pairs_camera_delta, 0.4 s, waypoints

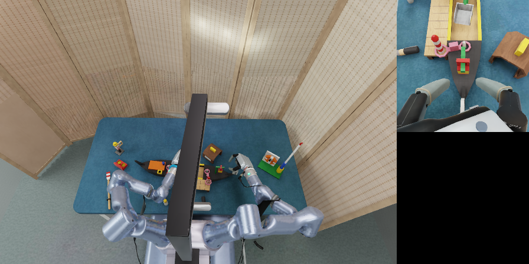R 181 189 1262, -67 37 65, 10 -82 57, 35, tips 3 71 132, 5 128 139, -7 87 84, -25 86 81, -44 91 80. L -87 188 1331, -2 35 94, 48 -82 32, 14, tips -1 75 134, 1 114 141, 11 83 87, 29 83 82, 48 89 80. Camera 1333, 2 -55 -83

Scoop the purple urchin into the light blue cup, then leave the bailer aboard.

R: position x=+0 y=+0 z=+0 rotation rx=+0.0 ry=+0.1 rz=+0.0 grip=+5 thumb thumb_x=+0 thumb_y=+1 thumb_z=+0 index index_x=+0 index_y=-1 index_z=+0 | L: position x=+16 y=+9 z=+6 rotation rx=-1.6 ry=+1.1 rz=-3.1 grip=-14 thumb thumb_x=+0 thumb_y=+0 thumb_z=+0 index index_x=+0 index_y=-1 index_z=+0
